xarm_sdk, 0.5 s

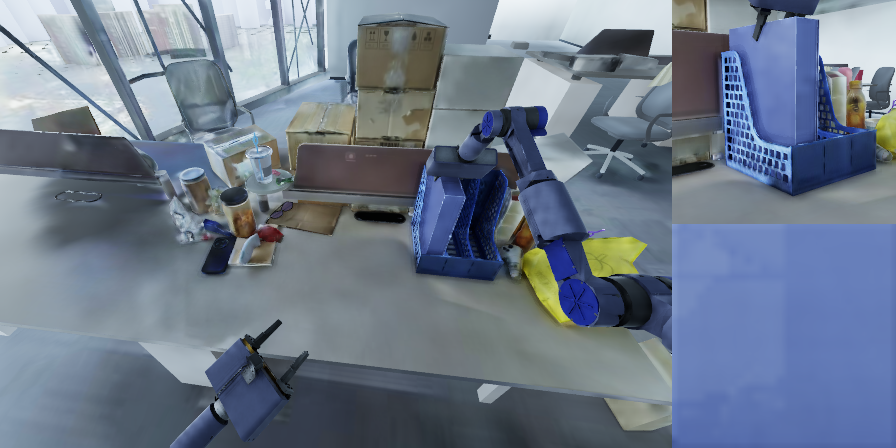R 908 -326 300, 58 -8 -81, -13 -99 0, 54. L 459 97 207, 66 -69 28, -73 -69 0, 82. Base. Camera 213 0 741, 74 0 -67, 0 -100 0
right.set_servo_cartesian([907.9, -326.0, 300.2, 179.7, -36.0, -7.4])
right.set_gripper_position(556)
left.set_servo_cartesian([459.0, 97.1, 206.5, 0.7, -73.5, 132.8])
left.set_gripper_position(846)
base.move(0.0, 0.0, 0.0)

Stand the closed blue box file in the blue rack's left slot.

right.set_servo_cartesian([908.9, -326.0, 299.5, 179.7, -35.8, -7.3])
right.set_gripper_position(850)
left.set_servo_cartesian([459.2, 96.8, 206.6, 0.5, -73.5, 133.0])
left.set_gripper_position(850)
base.move(-0.1, -0.1, 0.0)
